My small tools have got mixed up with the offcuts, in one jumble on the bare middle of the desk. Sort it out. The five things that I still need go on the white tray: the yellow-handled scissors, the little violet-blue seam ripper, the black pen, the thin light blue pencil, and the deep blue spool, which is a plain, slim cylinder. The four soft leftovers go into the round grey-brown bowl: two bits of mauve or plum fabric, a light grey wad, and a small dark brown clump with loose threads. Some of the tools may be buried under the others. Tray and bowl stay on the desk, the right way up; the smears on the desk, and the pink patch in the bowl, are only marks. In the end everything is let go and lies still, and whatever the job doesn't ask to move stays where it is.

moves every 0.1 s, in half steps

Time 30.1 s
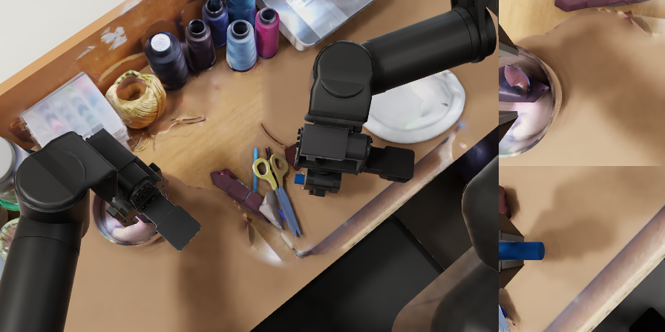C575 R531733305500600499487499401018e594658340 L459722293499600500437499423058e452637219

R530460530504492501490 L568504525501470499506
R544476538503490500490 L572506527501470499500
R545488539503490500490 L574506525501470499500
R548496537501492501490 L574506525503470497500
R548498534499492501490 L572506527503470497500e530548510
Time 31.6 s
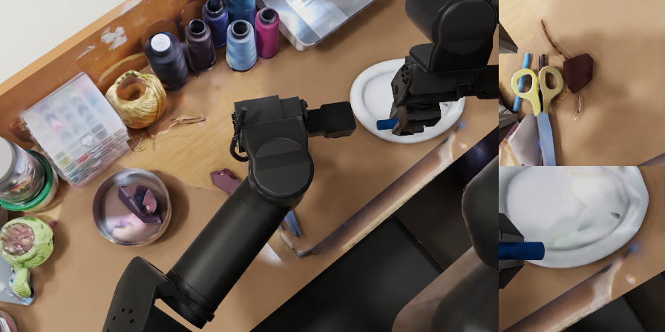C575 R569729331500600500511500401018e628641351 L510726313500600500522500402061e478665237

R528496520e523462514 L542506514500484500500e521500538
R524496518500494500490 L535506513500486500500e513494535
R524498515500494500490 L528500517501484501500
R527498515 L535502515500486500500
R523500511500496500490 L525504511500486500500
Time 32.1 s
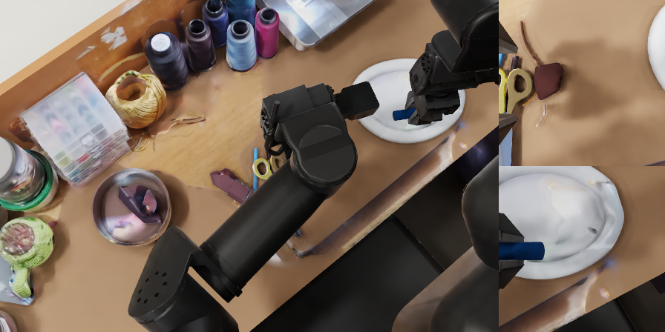C575 R576728335500600500516500401018e634634352 L519727316500600500536500407061e485666245

R510500507e507478507 L516504507500494500500e504492521
R507498504e503478508 L513502504500494500500e500488523
R510498510501498501490 L507498510503490503500
R511498508500496500490 L513500510501492501500
R508498503 L510502507500492500500
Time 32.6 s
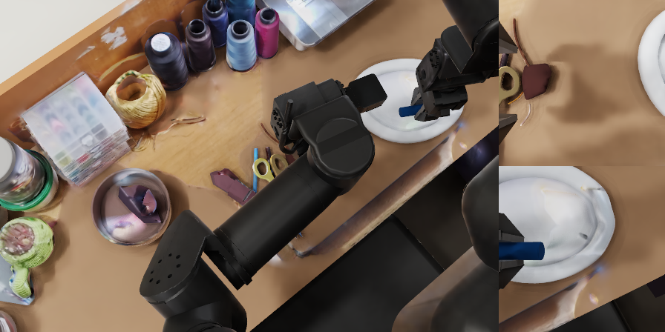C575 R578728337500600500518500402018e636631353 L522728317500600500544500410061e488665250

R507498504 L511502506500492500500
R509500506500498500490 L510502504500492500500
R507500504 L511502503500492500500
R504498501 L508502503
Re499488504 L504502501e500494508
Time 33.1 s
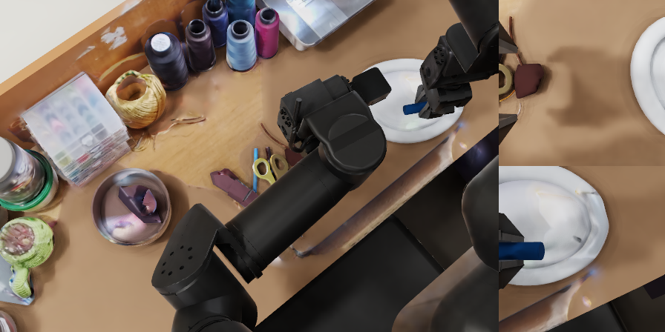C575 R580728338500600500519500402018e637629353 L525728318500600500549500413061e490666252

Re497488506 Le496494507
R499500504 L497496506
R499500504 L499498504
hold
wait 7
R501512501 L497516500500494500500
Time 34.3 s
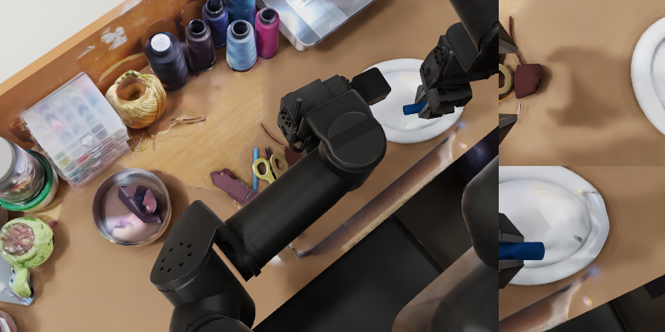C575 R580728338500600499519499402018e636628353 L524728318500600500549500413061e490665252

R501524501 L494534503500488500500
R504536496 L496552499499488499500
R506544491 L497562497499492499500
R506538491 L500554494
R504530490 L503542494
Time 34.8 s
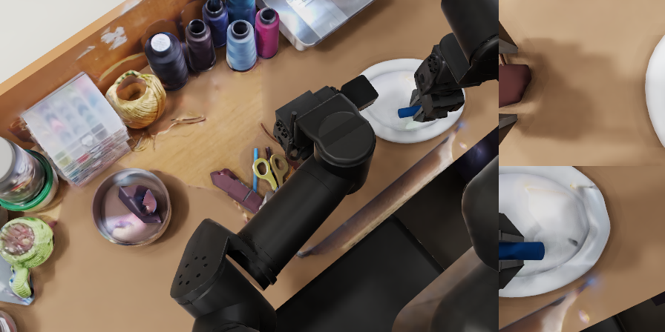C575 R580737339499600501519502402018e635631353 L523741319500600501555501416061e496670249

R503516492497498500514 L503522497499500499460
R504506490497498500509 L501508496497500500460
R503500492496500499507 L500502497500498500460
R501500493 L499502496500498500468e508508491
R503494494 L499488496500500500468
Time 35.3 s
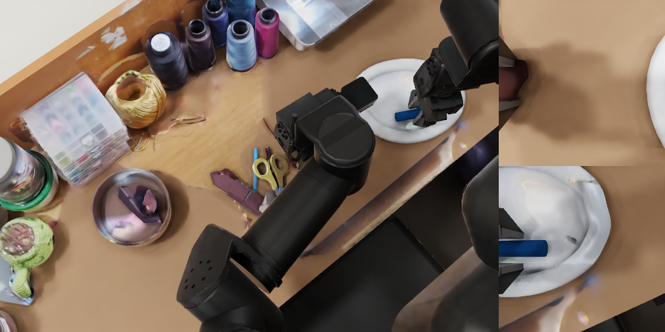C575 R580738339499600501520501402026e635632353 L524742319500600500555500416033e497671249

R501488496 L501476496499500499468
R499478499 L497456500
R497474500 L496444501
R496484501 L494462503
R497484503 L496468504
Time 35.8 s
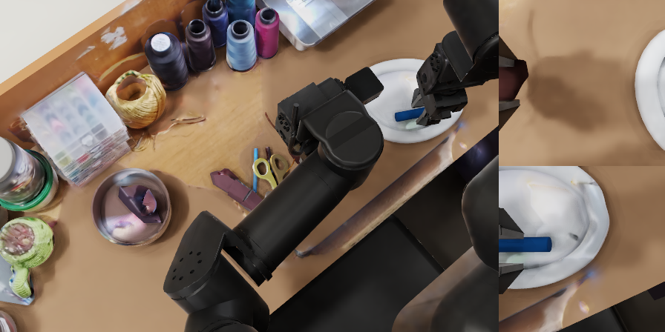C575 R581734338500600499520499402026e636630353 L524732319501600500555499416033e494668251

R500482503 L496466499
R497482506 L497464503
R496484504 L496472501
R496486504 L496478501
R499490504 L496482501
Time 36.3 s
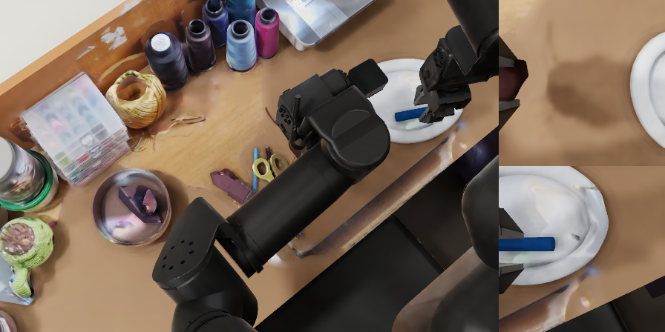C575 R581731338500600499520499402026e636629353 L524725319501600500555499416033e490665253

R499492504 L497484500
R497492503e494488506 L497486500
R497492503e494488506 L497488500
R499494504 L497488500e487484513
R500494503 L497488500e487482513
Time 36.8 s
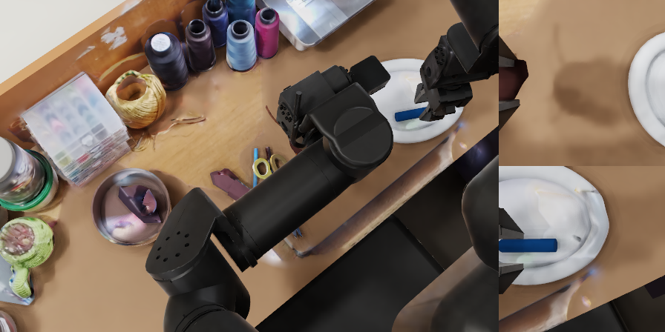C575 R580729338499600499520499402026e636627354 L524722318501600500555499416033e488662255

R500496503 L496488504
L497494500
hold
hold
hold
hold
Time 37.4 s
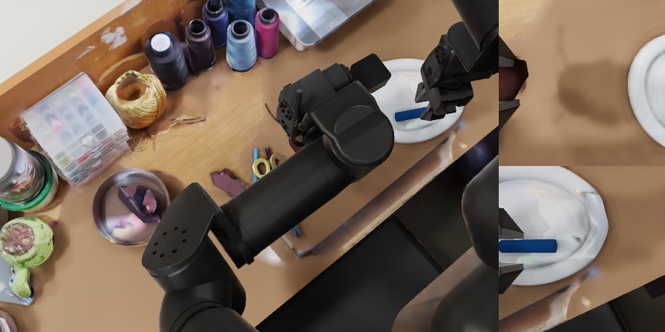C575 R580729338499600499520499402026e636627354 L524721319500600500555500416033e487661256

hold
R484498493501512499508 L483498494500512500490
R469498483501526499508 L465498487500526500490
R452502478500530503505 L446496480501530501490
R446502472500530503500 L441492478500530500490
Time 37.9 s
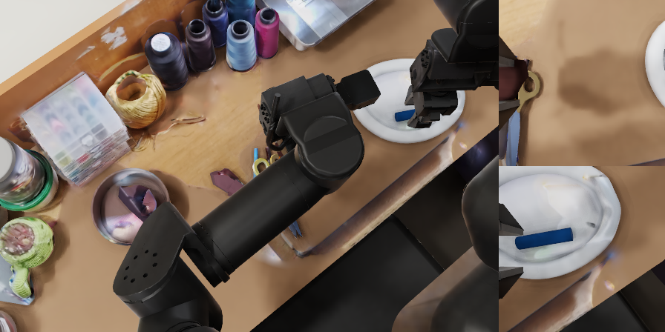C575 R574728334499600500502500400033e631631354 L516721315500600500538500408033e479660249

R443502469500530500500 L435492478500528500490
R442502470500530500500 L432490480503528500490e436464454
R443502469500528500500 L433492479503530500490e436458454
R445502468500528500500 L431490479501530501490
R443502469499530501500 L433494476499530501490
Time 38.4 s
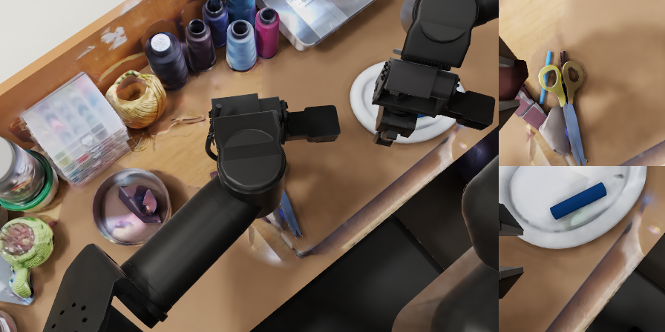C575 R559728326500600501474501403033e621638354 L500720309500600499511499401033e464652236

R445502468499530501500 L432492480501530501490
R445502468500530500500 L432492480501528501490
R443502466499530499500 L432494478501528501490
R443502466497530500500 L429496478501528501490
R443500466499530501500e473542476 L426498478501528501490
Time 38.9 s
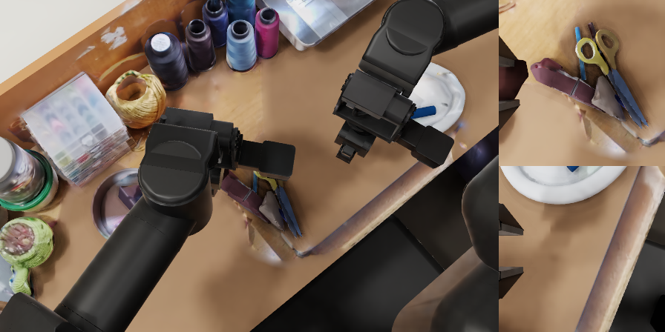C575 R544727319500600501448500414033e612645351 L484719302501600500482500402032e456643225

R446500466500528500500e473544473 L428498479501528501490
R445502462497530500500 L429498478499528501490
R443502463499530501500 L431500476499530501490
R443500466500530500500 L431500476501530501490
R445500465500530500500 L429500475500528503490e493484482
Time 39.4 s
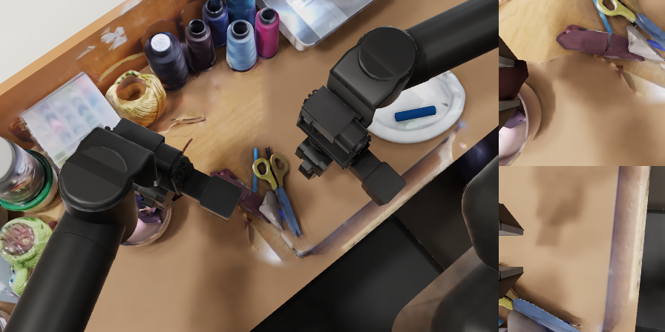C575 R529727311500600501427501432033e604654345 L467719296500600500454501411032e451635219

R446500466499528501500 L431498476499526501490e496490490
R469502477497516500500 L458498489500514500490
R474502483499514499500 L462500490501512501490
R472502486500518500500 L465498490500516500490
R469500480499516501500 L462498487499512501490
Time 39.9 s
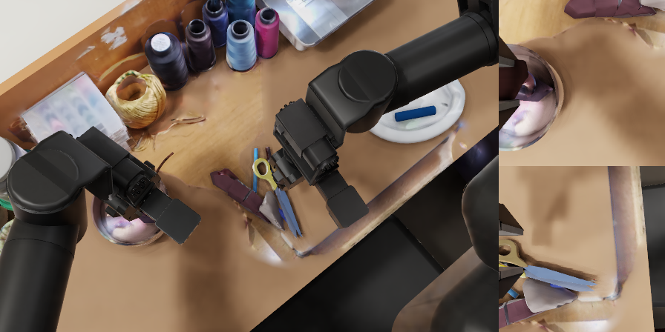C575 R520727305500600500416500445033e597658340 L456719292500600500440500420032e451633218

R477500486500512500500 L470500490501512501490
R487500493500506500500 L483500494500506500490
R490502493500508500500 L483500494500506500490
R489502494500512500500e487496501 L484500496500510500490
R489500492500510500500e486494503 L484500496499510501490
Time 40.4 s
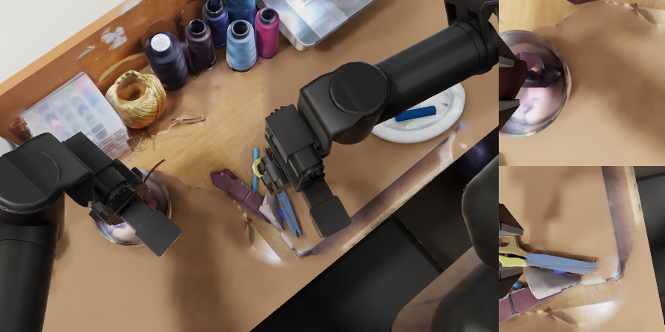C575 R517727303501600501412501453033e594660338 L452719290500600500434500425032e450631218

R489500494500506503500 L489500497500508500490
R487500490499506501500 L490500499500508500490
R487502490499508501500 L489500497500508500490
R489502492499508501500 L490500499500508500490
R493502496 L493500499
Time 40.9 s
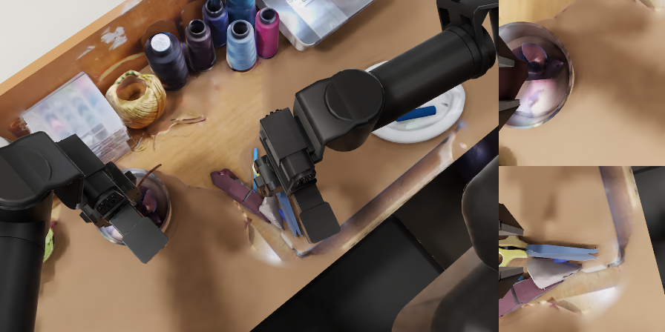C575 R514727302500600500409500458033e592660337 L449718289500600500429500430032e450631219

Re493492507
Re494492509
hold
R497500497
R497500497
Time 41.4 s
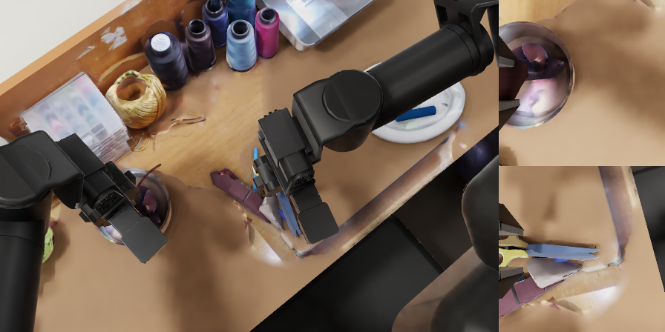C575 R514727302500600501409501459033e591659338 L449718289500600500429500430032e450631220

hold
hold
hold
hold
R503516500500500500496 L500516500
R506532500 L500530500
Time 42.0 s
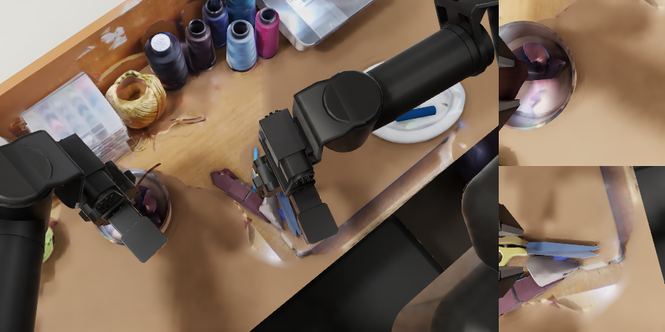C575 R514729302499600500409499459031e591659337 L449720290500600501428500430032e450631220

R510548499 L501544496
R508556497 L501552496
R506548497 L501546496
R504536499 L503536497
R500518500500500500470 L501520499500498500514
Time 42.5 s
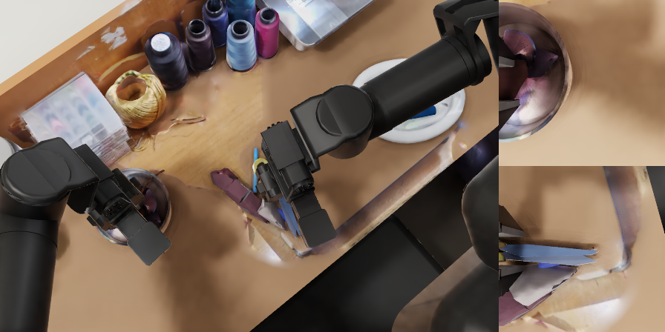C575 R515740302500600500409500459027e591661335 L449730290500600501428500430033e452635223

R501506499500500500470 L503508497500500500513
R500500497500500500478 L500502497500500500510
R500500497500500500478
R500486497500500500478 L503492497
R500472497 L503482497
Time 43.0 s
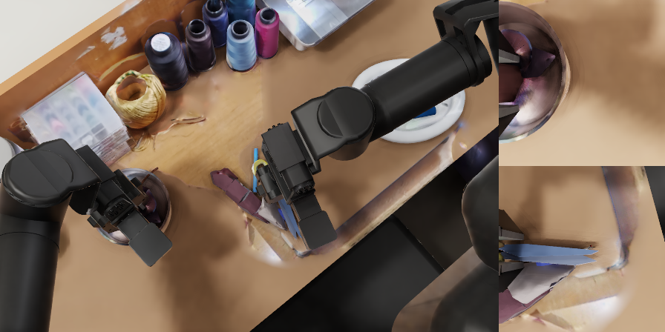C575 R515739301499600500409499459023e591662335 L449730290500600500428500430043e452635223

R504452504501494499490 L499470499
R507438513501490499490 L497460503
R524452527501480499490 L510462507
R543474539501472499490 L524468510
R551490548503470500490 L537484511
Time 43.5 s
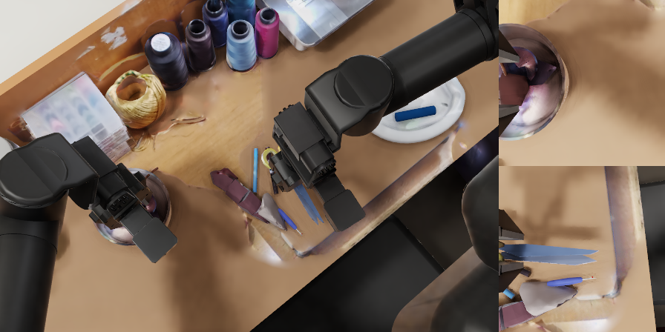C575 R522729306500600500417500444024e597655342 L453722290500600500429500430043e451633220

R551496545501468501490 L542498511500498500500
R552496544501470499490 L548506508e508524494
R552496544501470499490 L552508510e510526496
R552498544500468500490 L554506511501498499500
R552498546501470501490 L551506511
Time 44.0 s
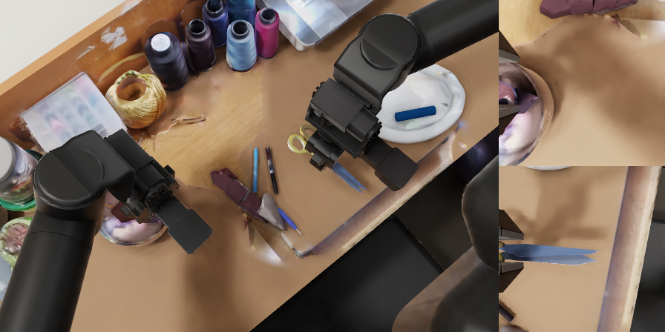C575 R536729316500600500437500422024e606647350 L464723293499600500430499429043e452637220

R551498545503470500490 L552506510
R552498544501468499490 L552506510501498499500
R552498544500468500490 L552506510
R552496546501470501490 L552506510
R552496544503470500490 L552506510499500499500
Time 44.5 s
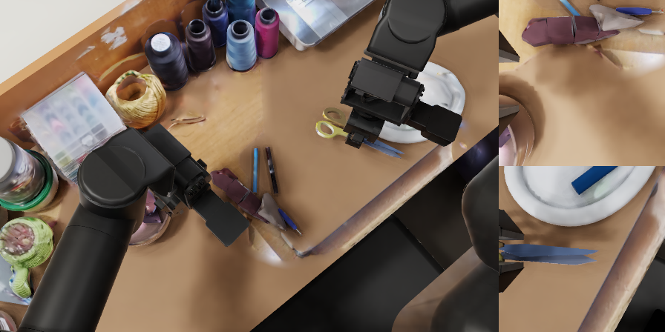C575 R550729326499600500463500407024e615639354 L476724296500600501431500427043e454641222

R551498542501470499490e533482504 L551506508
R551498542500470500490e534484503 L551508508500498500500
R550496544500470500490 L552508507
R551496542500470500490 L555508507
R544494541501472501490 L550506507499498499500
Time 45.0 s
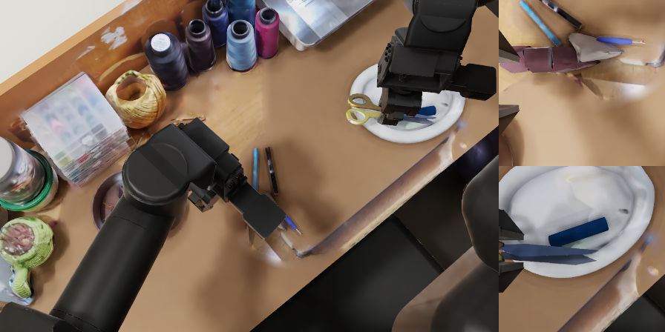C575 R564729337500600500491500400023e623634356 L488726298499600500433500426043e457645225

R528494525501484501490 L533504504e514522503
R521494518501486501490 L525504503e513520501
R523496523501482501490 L527502504
R526496523500484500490 L525502506
R523498517500488500490 L521502504
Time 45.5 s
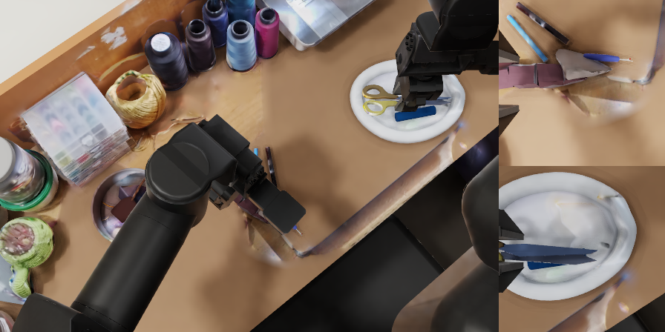C575 R570729342499600500506500400023e628630356 L495727299500600500433500426043e460649227

R513498510500494500490 L513500501
R510498507500492500490 L511502500
R510498510501490499490 L511502500
R511498508501492499490 L511502500
R509498508501492501490 L510502501
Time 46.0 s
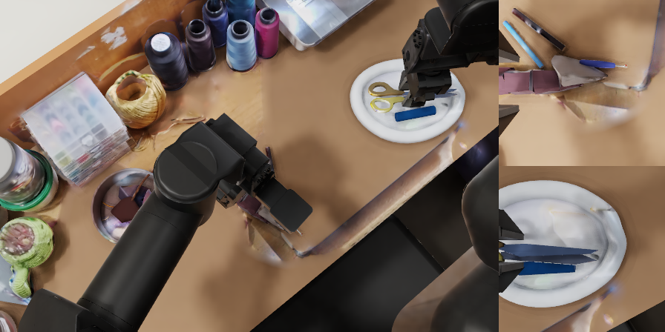C575 R573729344500600500513500401023e630628356 L497727300500600500433500426043e460650228

R509498508500492500490 L510502501
R507498507500492500490 L510502499500498500500
R507498507501492501490 L510502499
R507498504e501484504 L507500499
Re496486504 L504500499
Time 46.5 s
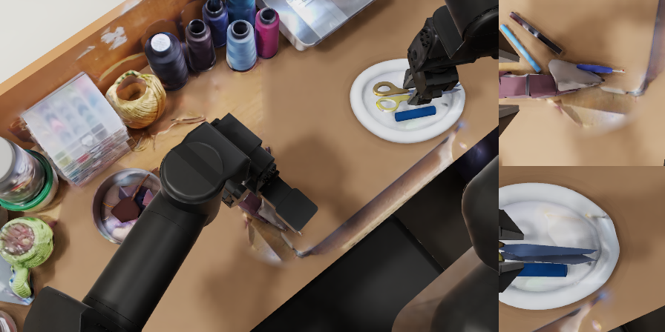C575 R576729345499600500519500402023e632626356 L498727300500600500434500425043e461651228

R499498504
R497498503
R499500504
R497500506
R497500503
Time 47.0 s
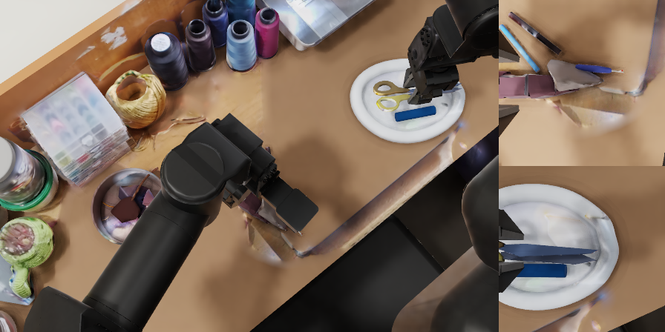C575 R575728345499600500519500402023e632625356 L499727300500600500434500425043e461651228

hold
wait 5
R501510501 L499514499
R501520501 L497530497
R504532496 L497546494
R504538493 L499552496
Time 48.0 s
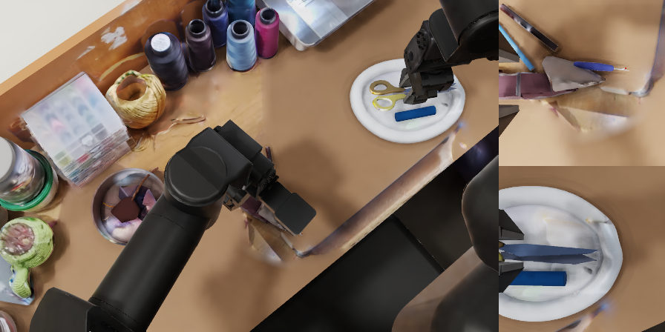C575 R575733347498600502519502402023e631627356 L498734300500600501434500425043e462652228

R506532491 L499546496
R507526490 L500536497
R506514491496500499514 L499518499500500500460
R506506491 L499508496500500500460
R503502494 L497504497500500500469
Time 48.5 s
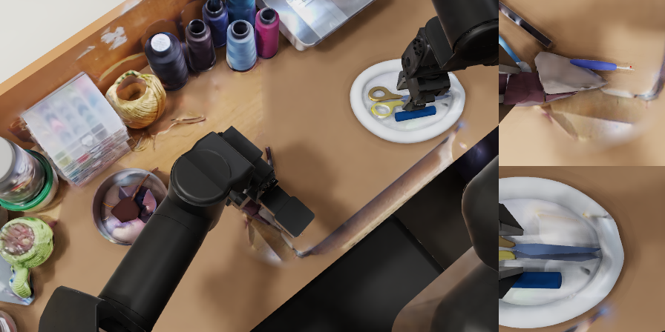C575 R575737347499600501519502402033e630629356 L499739300500600501433501425020e464654229

R503502494497498497494 L497504494497500500481
R503496492497498497492 L497492494497500500481
R501488496499500499494 L497482494499500499482
R500482500 L496464499
R499478504 L494450503
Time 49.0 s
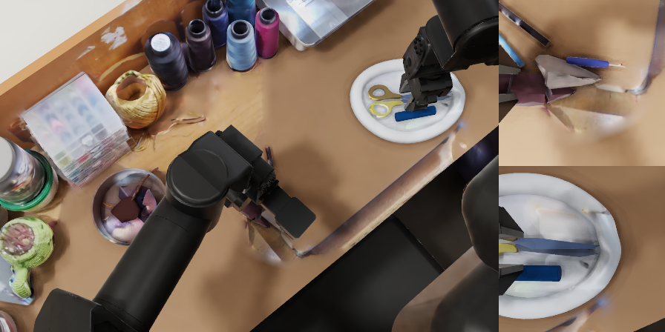C575 R576735345500600499520499402028e630628356 L499736299501600499433500426019e463653228

R497484503 L494464506
R496486504 L494470506
R499484504 L494466503e497498492
R497484506 L494466506e499500493
R497486506 L497474503
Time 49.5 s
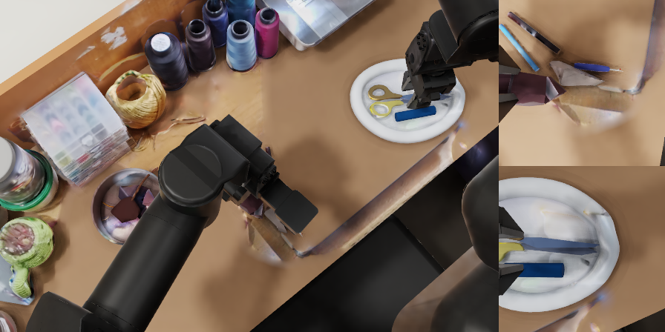C575 R576732345500600499519499402028e631627356 L499727299500600500433500426019e462652227

R497488506 L497480500
R497490506 L496482501
R497492506 L494484503
R499492504 L494486503
R499492504 L494486503
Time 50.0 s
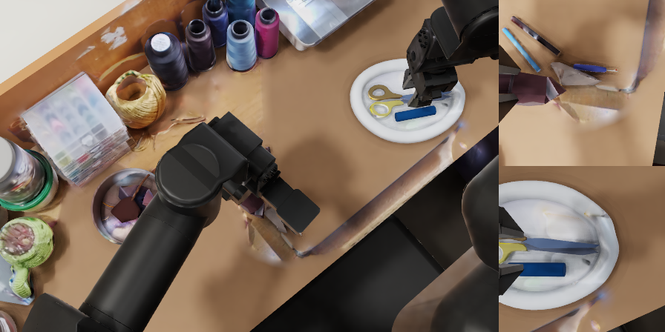C575 R576730345500600499519499402028e631626356 L499723299501600500433500426018e461651226

R497492506 L494484503
R497492506 L496486504
R499494504 L496492504
R499498504 L494496503
R499498504 L494496503
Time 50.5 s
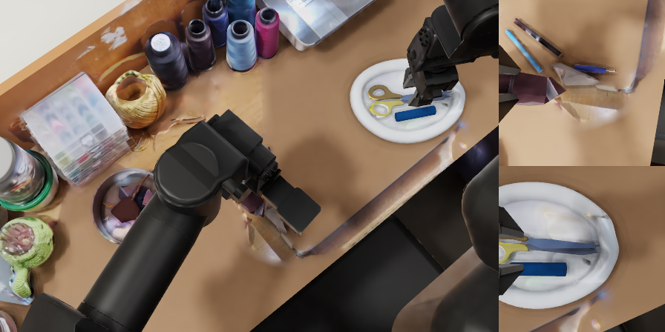C575 R576729345500600499519499402028e631625356 L499722299501600500433500426018e460650226

R499498504 L494496503
R499498504 L496498501
hold
hold
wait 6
R487500487500510500494 L490496499
